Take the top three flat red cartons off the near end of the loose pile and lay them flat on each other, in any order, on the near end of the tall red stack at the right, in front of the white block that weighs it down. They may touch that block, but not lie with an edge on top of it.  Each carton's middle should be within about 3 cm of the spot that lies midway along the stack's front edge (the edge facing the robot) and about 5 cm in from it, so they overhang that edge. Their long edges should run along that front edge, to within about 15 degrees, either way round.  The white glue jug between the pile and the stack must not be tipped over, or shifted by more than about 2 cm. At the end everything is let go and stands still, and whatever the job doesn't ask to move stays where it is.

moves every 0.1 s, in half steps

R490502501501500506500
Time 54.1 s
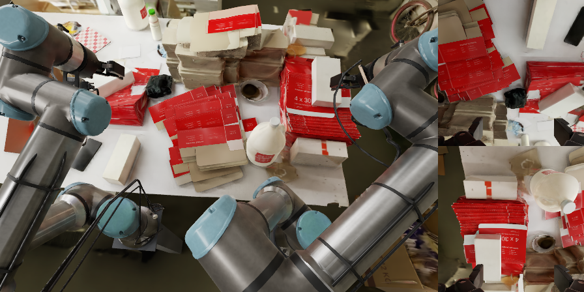C562 R602638371502588548400499508088 L422638380504588548400502504087

R480504502502498514500
R449510502506496533500
R425516504509496549500
R387526506512494574500
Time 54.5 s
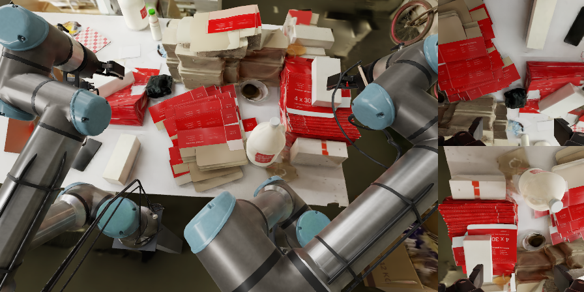C562 R597639372492586550401487506088 L422638380504588548400502504087

R356534506516494592500
R330542509516496608500
R312544512517496617500
R301544514519498623500
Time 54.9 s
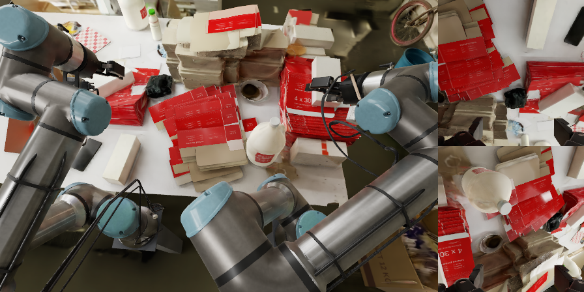C562 R577644373456572554415447501088 L422638380504588548400502504087

R295544516518498625500
R289546517518500627500
R287550519516502627500
R287562519515508620491
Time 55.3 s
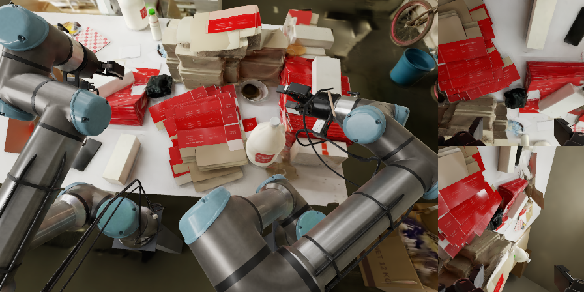C562 R551650375426535557453412494088 L422638380504588548400502504087

R289576519509514616491
R301600514503524599485
R312622508495532586485
R333646496487540563486
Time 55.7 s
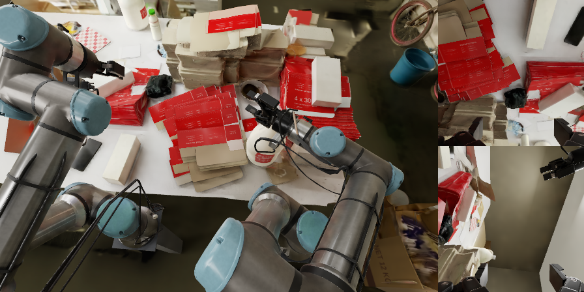C562 R526659377423497563497400491077 L422638380504588548400502504087

R355668486479544544488
R381682469473546525487
R400688457471548511489
R424688443470548499487
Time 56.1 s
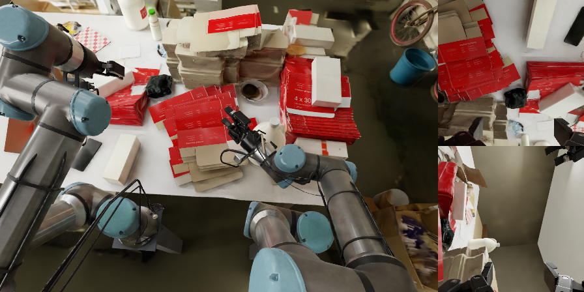C562 R511676376435492575511401499067 L422638380504588548400502504087

R441688433469548491488
R460686421468548482487
R475686413468548478488
R489686398467546474486
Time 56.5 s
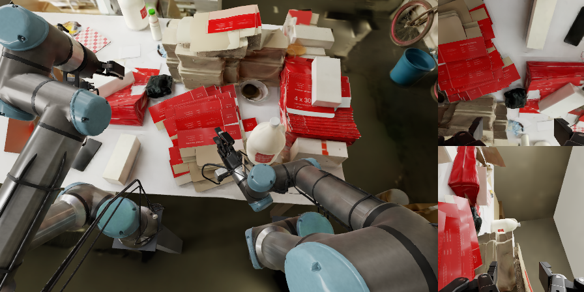C562 R504698369451505587509401511056 L422638380504588548400502504087

R501686385467546472488
R510682374469544472492
R515682363471542473494
R518662369475536475500
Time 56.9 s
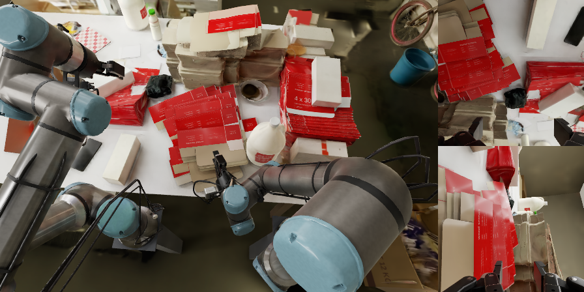C562 R504724353472525593500403526044 L422638380504588548400502504087

R519646377478530477500
R517612403484522482500
R512584425487514487500
R509552453491508491500
